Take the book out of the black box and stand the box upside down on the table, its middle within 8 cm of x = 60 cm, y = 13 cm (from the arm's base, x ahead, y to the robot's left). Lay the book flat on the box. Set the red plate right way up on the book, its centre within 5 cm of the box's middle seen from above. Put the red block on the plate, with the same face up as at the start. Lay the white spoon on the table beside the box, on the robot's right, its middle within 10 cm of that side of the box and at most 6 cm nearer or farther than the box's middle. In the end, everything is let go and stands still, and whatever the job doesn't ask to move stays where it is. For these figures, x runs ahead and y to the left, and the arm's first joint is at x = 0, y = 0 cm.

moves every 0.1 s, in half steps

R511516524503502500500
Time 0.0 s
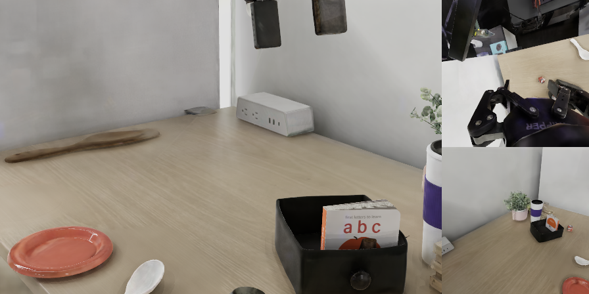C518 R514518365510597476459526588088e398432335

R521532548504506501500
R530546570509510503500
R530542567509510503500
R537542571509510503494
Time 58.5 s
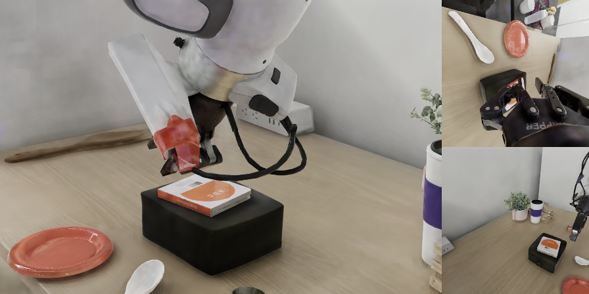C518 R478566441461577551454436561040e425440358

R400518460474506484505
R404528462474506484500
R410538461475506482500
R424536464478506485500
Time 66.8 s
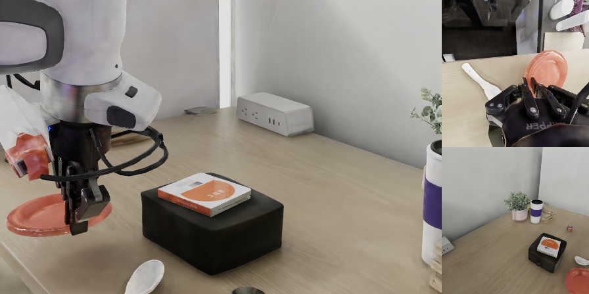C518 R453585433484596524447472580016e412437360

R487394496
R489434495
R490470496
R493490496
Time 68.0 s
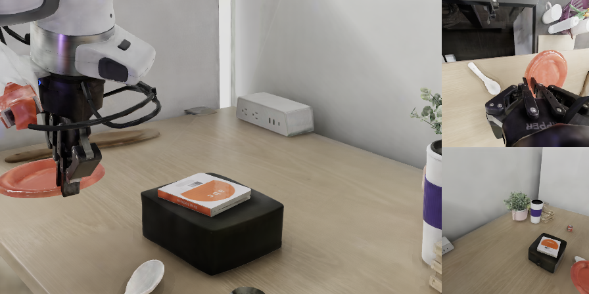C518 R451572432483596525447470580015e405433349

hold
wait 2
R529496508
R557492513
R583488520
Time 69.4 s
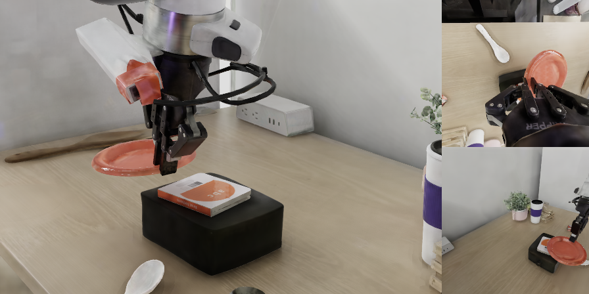C518 R483568439484595526450470581015e418438359

R608524531501492501490
R578522525501494501490
R574526523501494501490
R570528522501492501490
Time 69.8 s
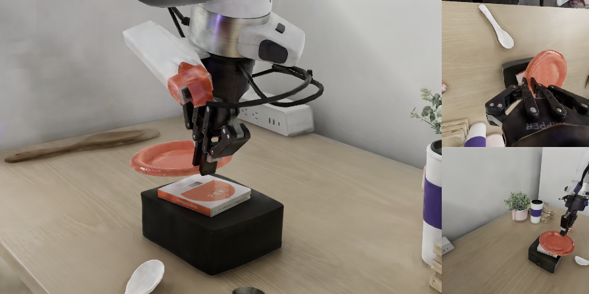C518 R495569442484595525450470581015e426443364

R570526522501492501490
R560524518501492501490
R544534514503494500490
R530540512503494500490
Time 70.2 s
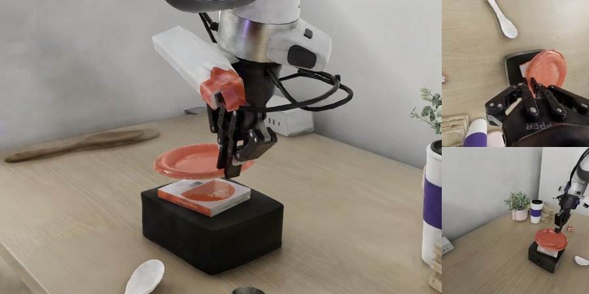C518 R502571444483595525449470581015e430446367

R520542508503494500490
R517540508503494500490
R516532509504494498490
R516530509504494498490
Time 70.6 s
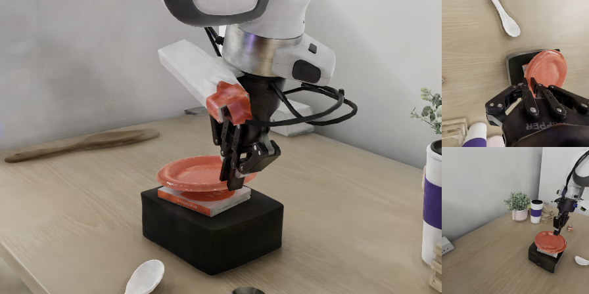C518 R502575444482596524449471581015e433448369

R514530508506496497490
R514530508507496498490
R513530510507496498490
R513526510507496498522
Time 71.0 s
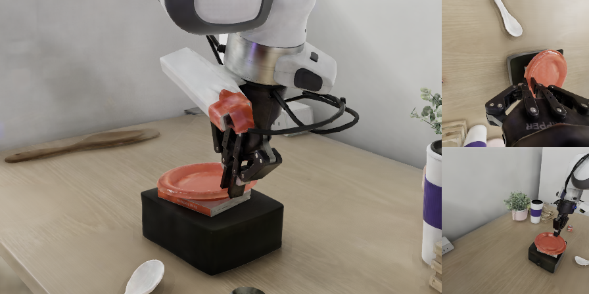C518 R503577443482596523449471581015e433449370

R513520512507496498522
R512516514508496497522
R512512514508496497513
R510512512508498497500
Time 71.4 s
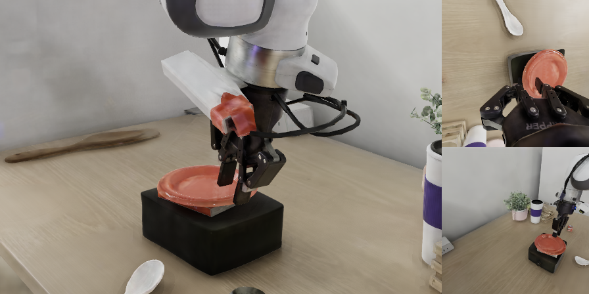C518 R503578443482596523448471581038e434450370

R510514512508498497500
R507512513507498498500
R504510507
R503506506
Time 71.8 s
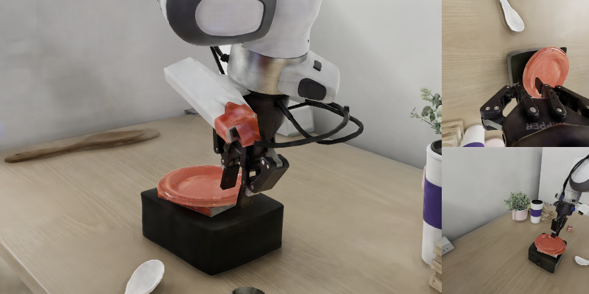C518 R504580445483595525447469579037e435451370

R502500504
hold
hold
hold
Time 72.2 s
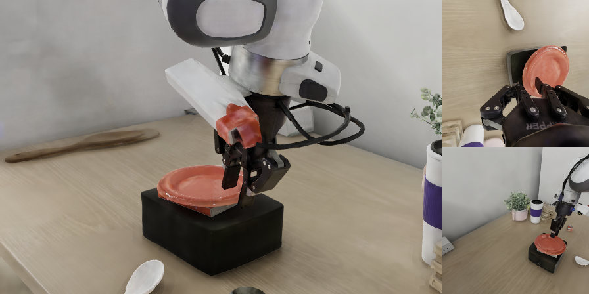C518 R504580445483595526447469579037e435451370

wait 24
R500462497
R501426496
R516420471497496497500
R531428447493490493500
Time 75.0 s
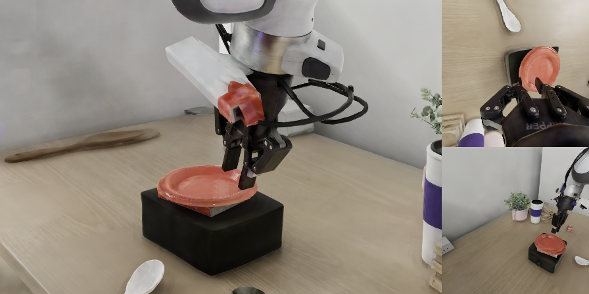C518 R505572444483595527446468578037e433448368

R534454444490490493500
R539482432488488492510
R543502425488484492510
R550512415487480490508
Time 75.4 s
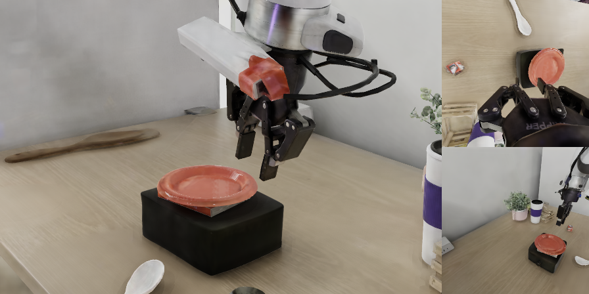C518 R511567435485596522442474577048e432446364

R543512428490482493500
R546510428491480492507
R550510426490478490507
R556510418488478489505
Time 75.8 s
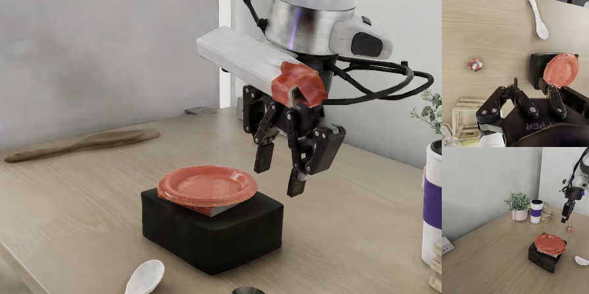C518 R517568424488598517436479574055e433446363

R546508431490480490500
R548512429490480490506
R549516428490478490506
R556522421488476489506
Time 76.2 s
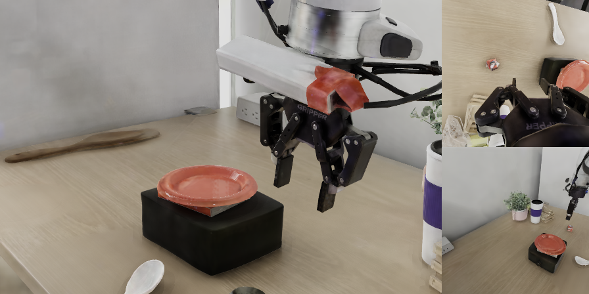C518 R523568414491599512430485570061e434446361

R546520439491480492500
R548534441490480490500
R551550443488480489500
R554560443488478489500
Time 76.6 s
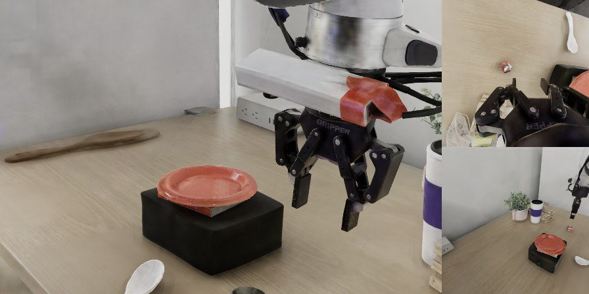C518 R527570405492599508426489566061e436446360

R547552459491482489500
R543554466493484490500
R539552476493484490500
R536552479493486490500
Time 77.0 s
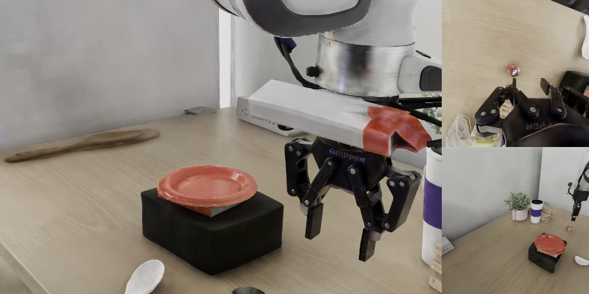C518 R531577399495600504422494562061e439449361

R535550481494486492500
R532546481494488492500
R531540482496488493500
R531534485496488493500
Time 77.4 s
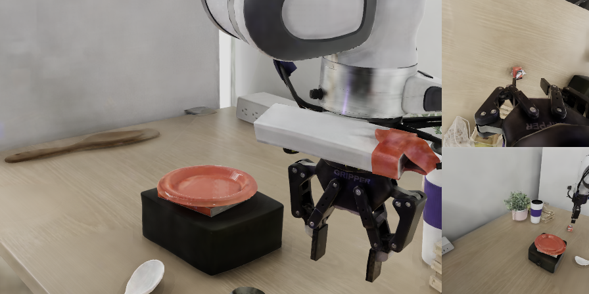C518 R532581397496600502420496560061e441450362

R529532486497488492500
R529532486497488492500
R529532486496490493500
R527528489497490494500
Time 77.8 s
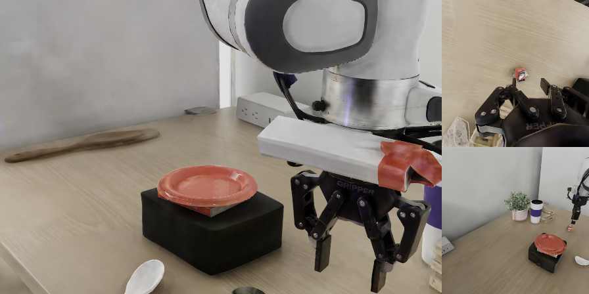C518 R533584396497600501419497558061e442451362

R524522492497492494500
R524518495497492494500
R523516497497492494500
R524516498497492494500
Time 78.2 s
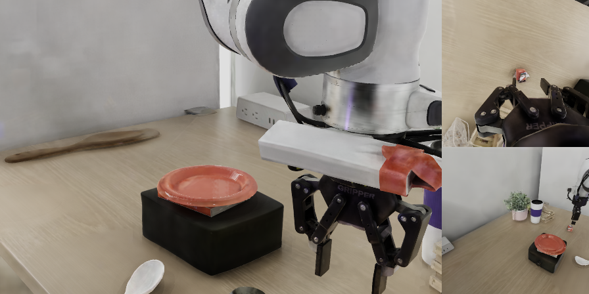C518 R533584395497600501418497558061e443452362

R524516498497492494500
R521514498498494496500
R517510500
R511506503
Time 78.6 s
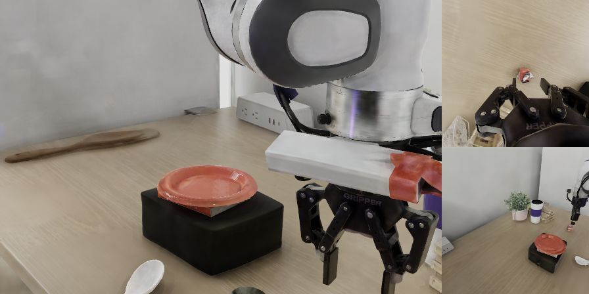C518 R536586394499600499417500556061e444453363

R507502504
R502498504
R500498503
hold
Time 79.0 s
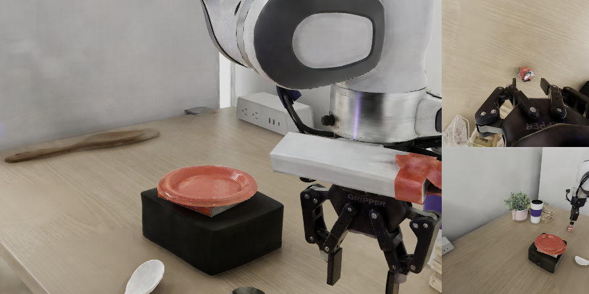C518 R537587395500600500417500555061e445454363

hold
R496498499
R496498499
R496498499
R496498499
R496498499
R496498499
R496498499
R496498499
R496498499
R496498499
R496498499
R497520500500504500500
R499542499500508500500
R500562500500510500500
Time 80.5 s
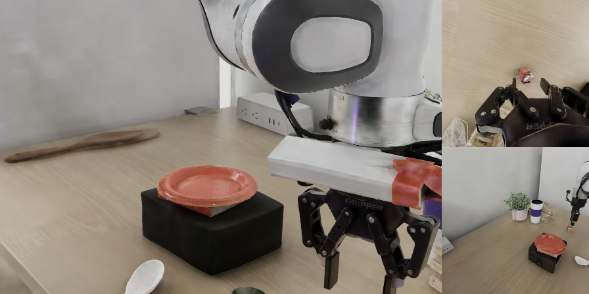C518 R535588394499600499417500556061e445454363

R507578504501514499500
R510576507501514499500
R513566510503512497500
R514544511503510497460
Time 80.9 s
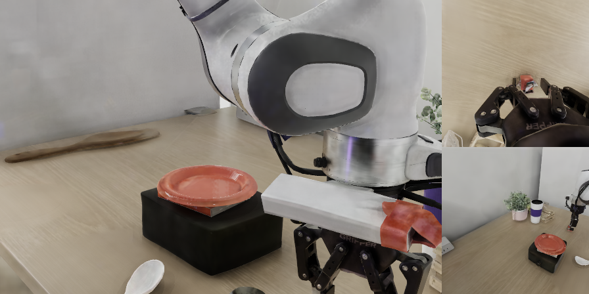C518 R534598393498600498418500558059e448458365

R517524514503508497460
R517512514504508498460
R519506515506508497460
R517506514506508497463
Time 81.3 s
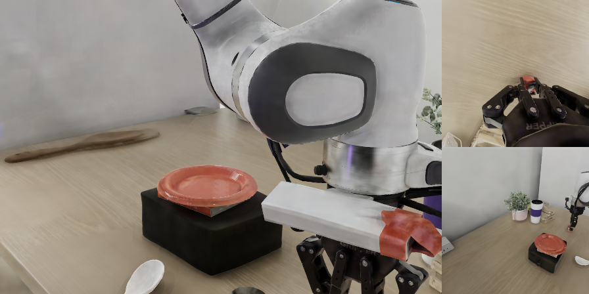C518 R535599394499600499419500559029e449459365

R516508512504506498472
R513508510503506497472
R510508507501504499472
R504508504
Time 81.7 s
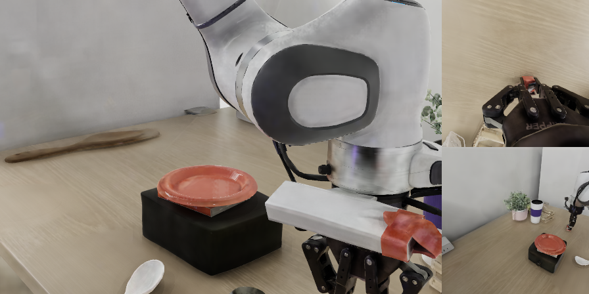C518 R536599395499600500420500560028e450459365

R503508503
R501508501
R500508500
R496468502
R493430504
R488392510
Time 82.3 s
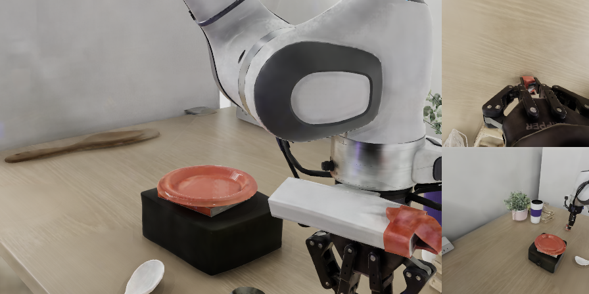C518 R538597396500600501421500561028e449459365

R476360513
R462344519
R454340520494498503490
R455384507494498503490
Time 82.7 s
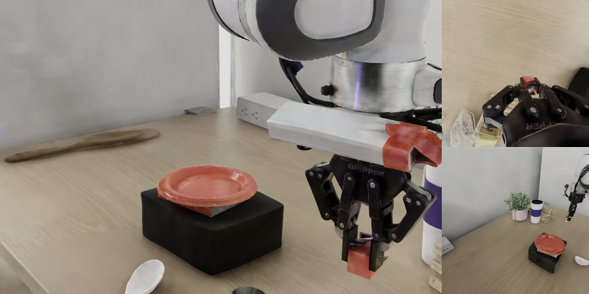C518 R537580401501600503421499562028e443452362

R460428493493498502490
R468466478493498502490
R471488472492498503490
R475490474492498503490
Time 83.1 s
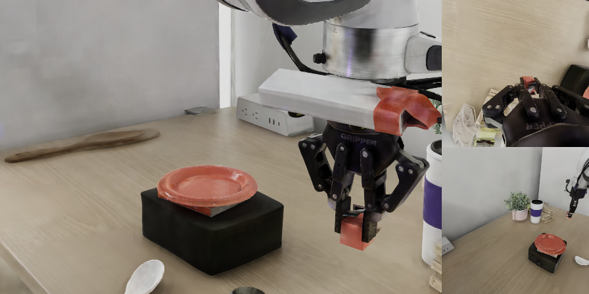C518 R535573402500600503421498562028e439448361

R478488477492498503490
R480484484493498502490
R484484491
R489488495
